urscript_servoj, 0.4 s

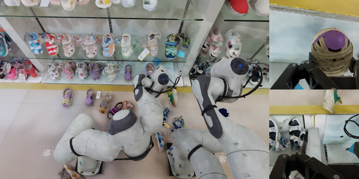R joints -3 -63 -8 -161 -3 127 -8, 347 -364 405, 48 0 -87, 1 100 0, 88. L joints 68 -54 -111 -120 -33 159 -44, 531 -106 173, 63 11 -77, -18 98 -1, 62. Camera -192 9 1108, 54 1 -84, 3 -100 0
servoj([-0.0577, -1.1075, -0.1435, -2.8109, -0.0580, 2.2083, -0.1454]) # right
rq_move(0) # right
servoj([1.1893, -0.9400, -1.9366, -2.0934, -0.5677, 2.7753, -0.7637]) # left
rq_move(76) # left

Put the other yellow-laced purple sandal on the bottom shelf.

servoj([1.2130, -0.9808, -1.9468, -2.0873, -0.5796, 2.8041, -0.7764]) # left
rq_move(189) # left
